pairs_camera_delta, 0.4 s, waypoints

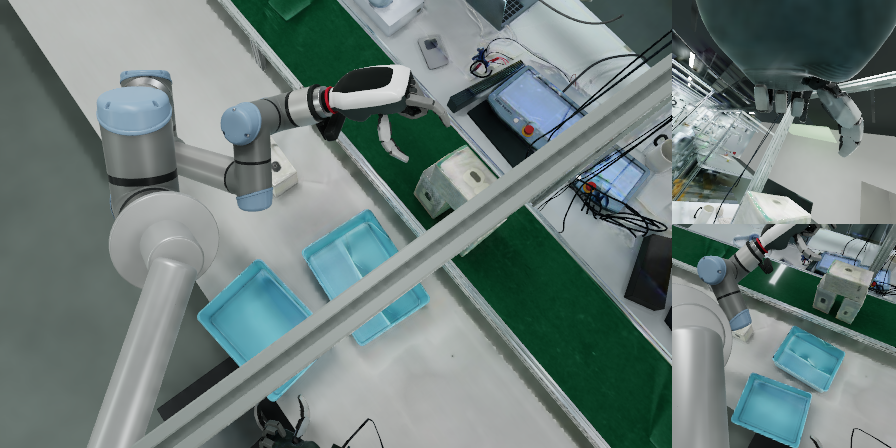R -145 467 1304, -22 -95 23, -97 20 -13, 96, tips 39 54 200, 47 167 207, 32 113 125, 3 132 142, -23 143 118. L 170 -173 1005, 66 75 1, 72 -63 -28, 89, tips -28 64 201, -35 168 209, -19 114 125, -3 124 104, 16 127 84. Camera 1516, 0 -27 -96

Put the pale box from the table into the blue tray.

R: rotation rx=+0.5 ry=+0.5 rz=+0.0 | L: position x=-28 y=-16 z=+162 rotation rx=+6.5 ry=-14.8 rz=-2.6 grip=+8 thumb thumb_x=+0 thumb_y=+0 thumb_z=+0 index index_x=+1 index_y=-1 index_z=+0
